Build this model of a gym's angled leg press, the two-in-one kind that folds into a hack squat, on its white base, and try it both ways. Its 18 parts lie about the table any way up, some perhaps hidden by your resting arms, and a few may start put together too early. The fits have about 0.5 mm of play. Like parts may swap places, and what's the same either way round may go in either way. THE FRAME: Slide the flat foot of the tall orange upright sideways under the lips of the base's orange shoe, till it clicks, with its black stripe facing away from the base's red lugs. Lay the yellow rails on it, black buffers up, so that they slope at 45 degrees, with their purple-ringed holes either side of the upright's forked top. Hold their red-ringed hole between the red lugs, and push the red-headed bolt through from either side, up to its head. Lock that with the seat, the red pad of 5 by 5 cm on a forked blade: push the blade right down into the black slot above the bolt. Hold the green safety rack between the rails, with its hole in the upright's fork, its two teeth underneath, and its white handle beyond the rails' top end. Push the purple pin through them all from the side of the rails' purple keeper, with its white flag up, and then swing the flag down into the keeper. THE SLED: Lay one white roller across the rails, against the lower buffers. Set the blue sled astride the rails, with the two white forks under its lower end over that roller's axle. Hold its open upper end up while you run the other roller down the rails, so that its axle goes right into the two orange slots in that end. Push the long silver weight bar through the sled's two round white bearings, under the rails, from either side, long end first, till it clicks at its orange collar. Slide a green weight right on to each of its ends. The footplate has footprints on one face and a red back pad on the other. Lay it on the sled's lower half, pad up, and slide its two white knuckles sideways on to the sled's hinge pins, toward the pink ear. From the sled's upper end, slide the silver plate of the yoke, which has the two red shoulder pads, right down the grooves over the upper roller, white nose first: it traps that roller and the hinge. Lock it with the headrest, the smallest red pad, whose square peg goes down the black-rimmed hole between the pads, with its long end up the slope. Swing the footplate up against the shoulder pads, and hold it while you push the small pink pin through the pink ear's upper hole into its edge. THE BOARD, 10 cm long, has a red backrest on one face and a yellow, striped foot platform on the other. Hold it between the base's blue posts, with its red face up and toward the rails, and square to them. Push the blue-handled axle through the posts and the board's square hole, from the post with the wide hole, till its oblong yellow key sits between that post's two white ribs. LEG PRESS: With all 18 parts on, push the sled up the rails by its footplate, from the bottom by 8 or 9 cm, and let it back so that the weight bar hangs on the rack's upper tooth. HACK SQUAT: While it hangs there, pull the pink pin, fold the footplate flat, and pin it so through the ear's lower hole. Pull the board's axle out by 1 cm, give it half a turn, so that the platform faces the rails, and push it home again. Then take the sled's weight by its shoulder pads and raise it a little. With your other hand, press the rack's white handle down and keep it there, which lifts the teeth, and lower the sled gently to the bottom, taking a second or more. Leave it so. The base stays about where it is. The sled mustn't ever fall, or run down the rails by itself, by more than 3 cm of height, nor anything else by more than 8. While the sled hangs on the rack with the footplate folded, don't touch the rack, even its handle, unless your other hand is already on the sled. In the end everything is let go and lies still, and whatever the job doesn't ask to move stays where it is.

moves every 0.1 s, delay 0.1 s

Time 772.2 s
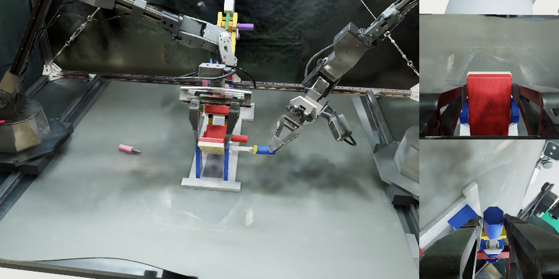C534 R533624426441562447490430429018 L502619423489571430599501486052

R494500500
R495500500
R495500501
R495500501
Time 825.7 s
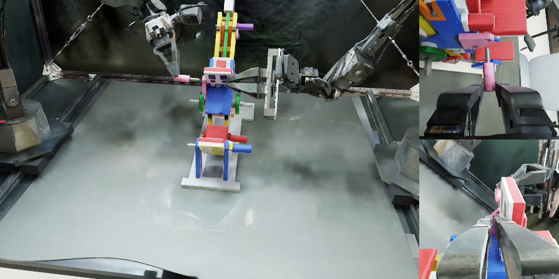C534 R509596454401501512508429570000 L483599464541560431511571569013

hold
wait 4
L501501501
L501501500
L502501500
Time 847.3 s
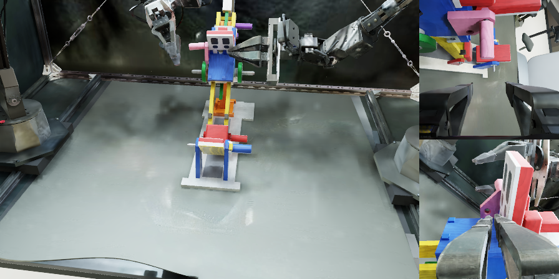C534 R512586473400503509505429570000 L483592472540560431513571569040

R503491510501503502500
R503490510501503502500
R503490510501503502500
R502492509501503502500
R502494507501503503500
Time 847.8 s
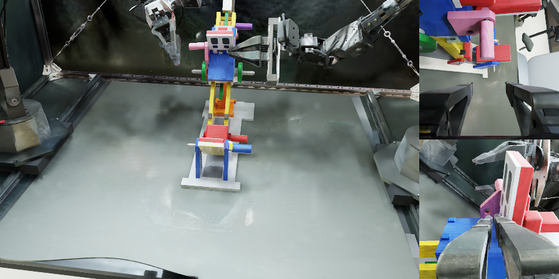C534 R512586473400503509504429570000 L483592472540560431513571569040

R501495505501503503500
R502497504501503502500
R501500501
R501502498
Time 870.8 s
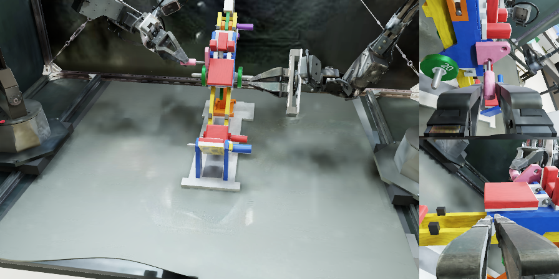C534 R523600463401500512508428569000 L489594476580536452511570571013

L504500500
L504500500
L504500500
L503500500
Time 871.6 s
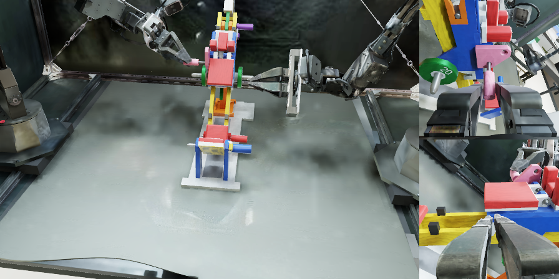C534 R523600463401500512508428569000 L491594476580536452511570570013

L508500500
L507500500
L507500499
L507500499
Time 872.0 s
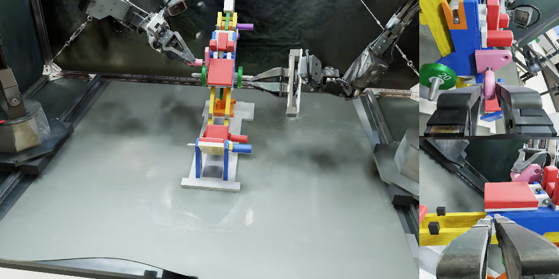C534 R523600463401500512508428569000 L493594476580536452511570570013

L507500499
L507500500
L506501500
L506500500
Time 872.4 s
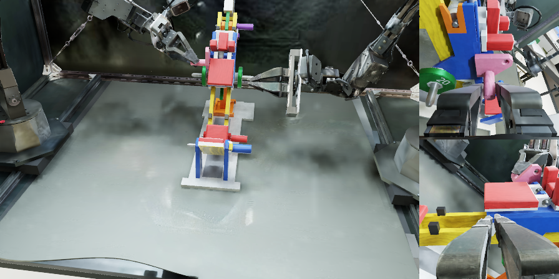C534 R523600463401500512508428569000 L495594475580536452511570570013

L505500500
L503500500
L500500500
hold
hold
hold
L499500500
L498501501
L498501501
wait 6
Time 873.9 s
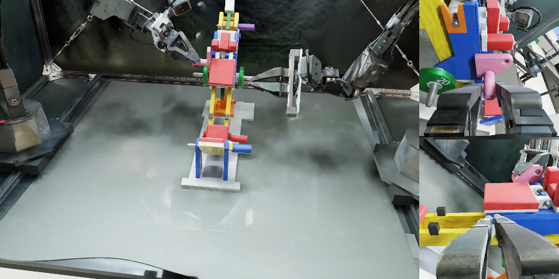C534 R523600463401500512508428569000 L496594475580536451511570570013

hold
L499500500500500500528
L499500500500500500528
L500499500500500500518
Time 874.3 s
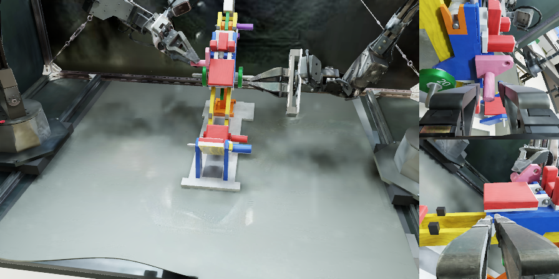C534 R523600463401500512508428569000 L496594475580536452510571570029

hold
hold
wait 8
L496498503
L492496505
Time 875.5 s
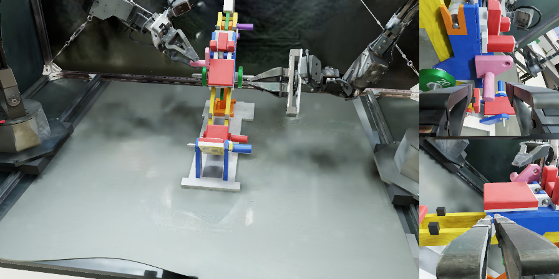C534 R523600463401500512508428569000 L496594475580536452510570570040

L487494508
L486494508
L490497505
L491498503
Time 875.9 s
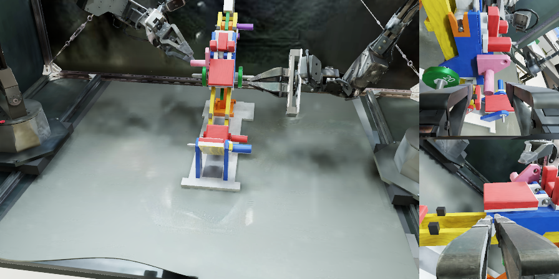C534 R523600463401500512508428569000 L492592478580536452510570571040

L492498502
L492498503
L492499503
L492499502
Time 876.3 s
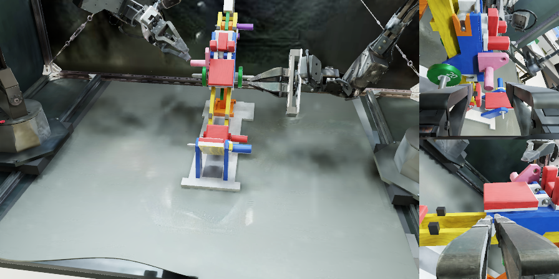C534 R523600463401500512508428569000 L489591480580536452510570571040

L492499503
L494499502
L496501501
hold
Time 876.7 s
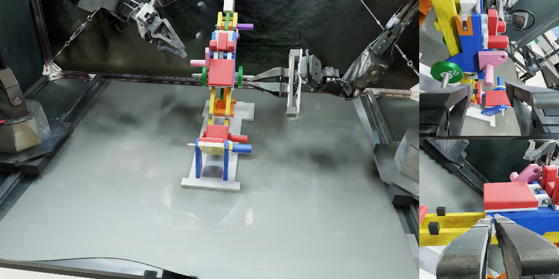C534 R523600463401500512508428569000 L487590481580536452510570571040

L499502499
hold
L499502499
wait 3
R505503493488499501531
R509505486476497502531
R508511478462495503522
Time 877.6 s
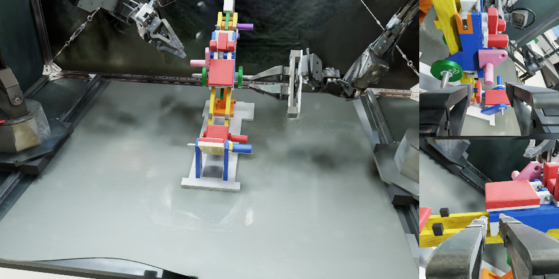C534 R524601462401501511508435576018 L487590481580536452510570570040

R504516473454493504500
R501521469448491503500
R499523465445490502500
R500523464444491500500
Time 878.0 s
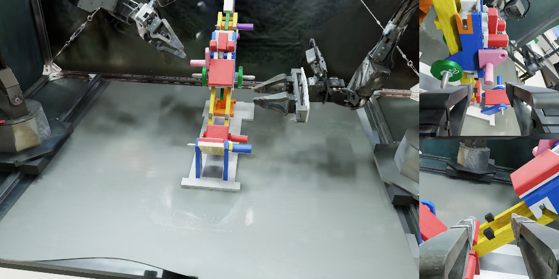C534 R525606454400500505505491599031 L487590481580536452510570570040

R500523463444491500500
R501523465444491498500
R503523466444491497500
R505522468445492496500
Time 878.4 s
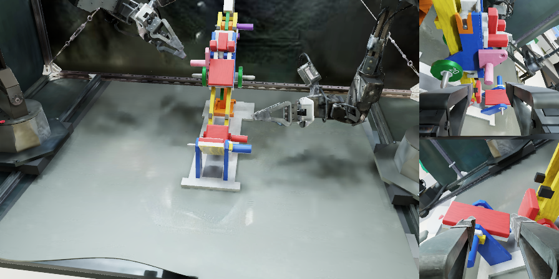C534 R525614444400499497497561579031 L487590481580536452510570570040

R506521467446493495500
R507518471452494495500
R507517474459494495500
R504512481472496496500
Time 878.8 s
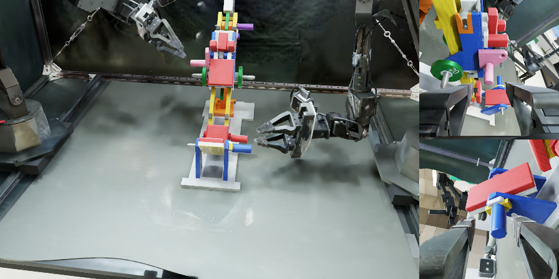C534 R526621435400499491497597523031 L487590481580536452510570570040

R500509485481497497500
R493504488491497499500
R488502491498498499500
R490500493
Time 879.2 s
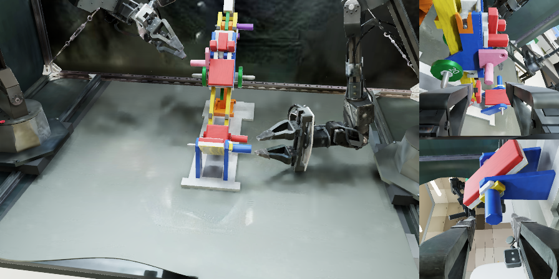C534 R525624431401500489500600499031 L487590481580536452510570570040

R494499494
R497497496
R498497496
R499497496
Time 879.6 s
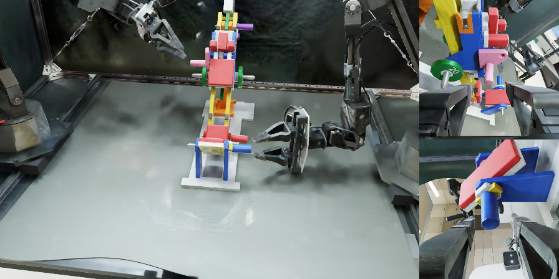C534 R523625430401501489501600499031 L487590481580536452510570570040

R499497496
R499497496
R499497496
R499497496
R499497496
R499498498
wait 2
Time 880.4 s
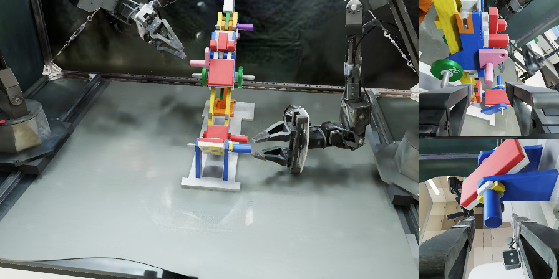C534 R523624430401500488500600500031 L487590481580536452510570570040

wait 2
R498500499
R496500499
R495500499
R494500499
R496501500
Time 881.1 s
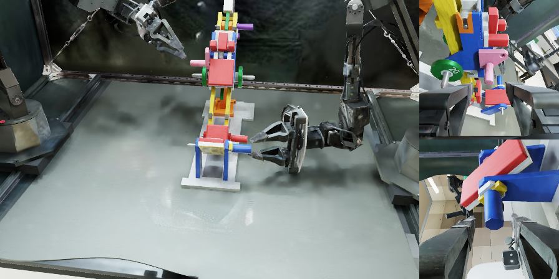C534 R522624429401500488500600501031 L487590481580536452510570570040

R496500499
R495500499
R495501499
R494501499
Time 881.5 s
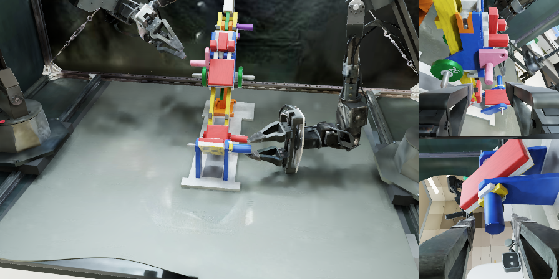C534 R520624429401500488500600502031 L487590481580536452510570570040

R496501500
R496500500
R495500500
R494500499
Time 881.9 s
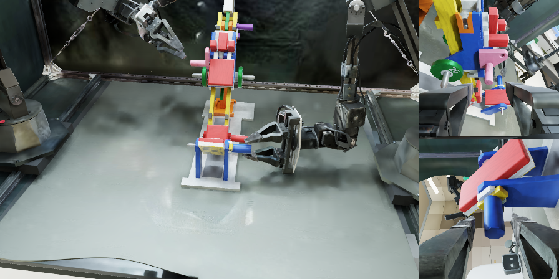C534 R519624429401500488500600502031 L487590481580536452510570570040

R494500499
R496500500
R496500500
R495500500
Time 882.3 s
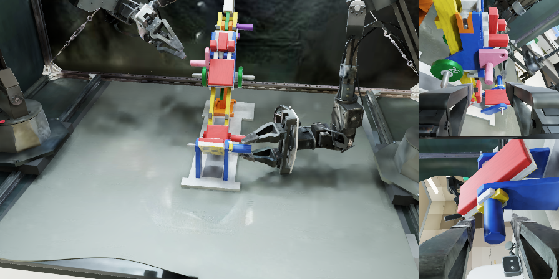C534 R517624429401500488500600502031 L487590481580536452510570570040

R495500499
R497499500
hold
hold
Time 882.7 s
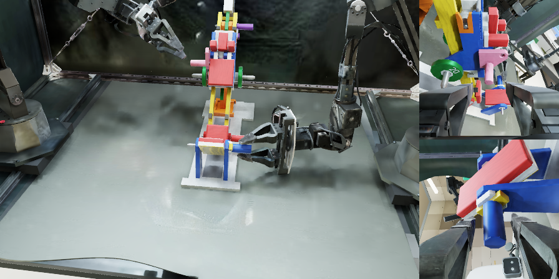C534 R516624428401500488500600502031 L487590481580536452510570570040

hold
hold
R499500500499500501469
R499500500499500501469
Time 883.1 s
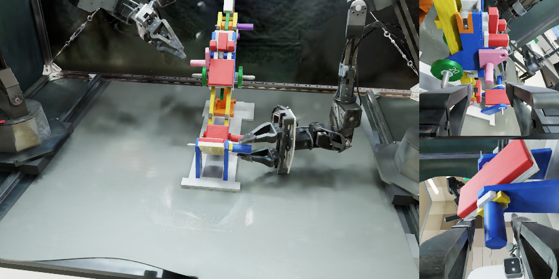C534 R516624428401500488500600501024 L487590481580536452510570570040

R500501500499500500483
R500500500499500500483
R500500500500500500484
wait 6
R502500500
R504500499
R505500499
R507500499
R508500499
R509499499
R508499500
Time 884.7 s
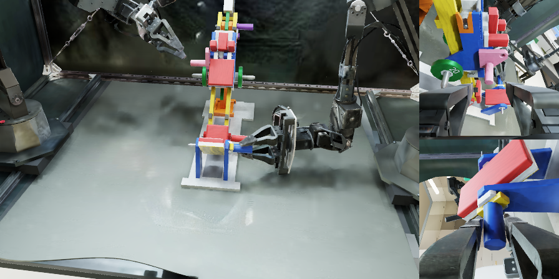C534 R516624428401500488500600501018 L487590481580536452510570570040

R506499499
R505499499
R505499499
R505499500
R505499499
R505499499
R505499498
R505499499
R505499500
R506499500
R507499499
R508499498
R508499499
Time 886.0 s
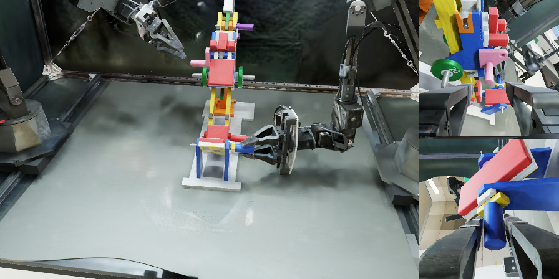C534 R517624428401500488500600501018 L487590481580536452510570570040

R507499499
R506499499
R506499499
R506499499
R505499498
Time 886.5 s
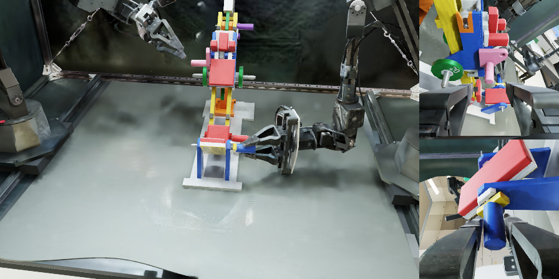C534 R518624428401500488500600501018 L487590481580536452510570570040

R504500499
R504500499
R504500500
R504500500
R503500500510500499490
R502501500521500498490
R501501501529501497490
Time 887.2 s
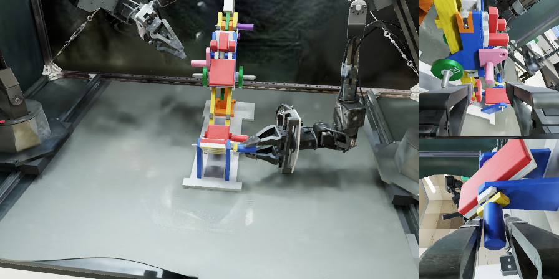C534 R518624428401501488500600508018 L487590481580536452510570570040

R501501501532501496490
R501501500533501495490
R502501500533501495490
R501501500533501495490
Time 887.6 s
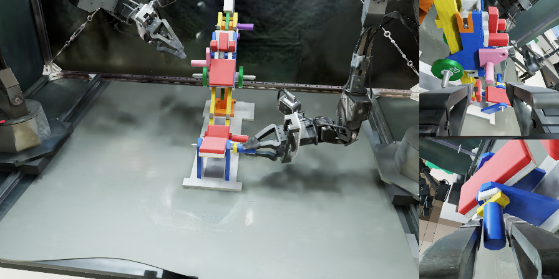C534 R518624429401511490505588547018 L487590481580536452510570570040

R501501500533501496490
R502501501532501496490
R502501501532501496490
R502501500532501495490
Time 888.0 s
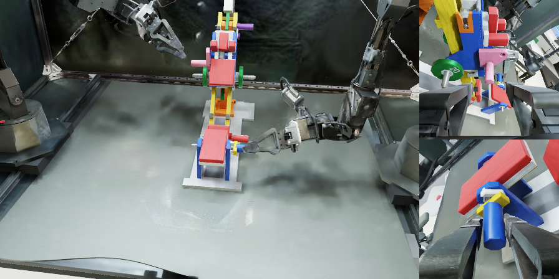C534 R518624429402519497509560580018 L487590481580536452510571570040

R502501500532502495490
R502501501532502496490
R502501501532501496490
R502501501532501496490
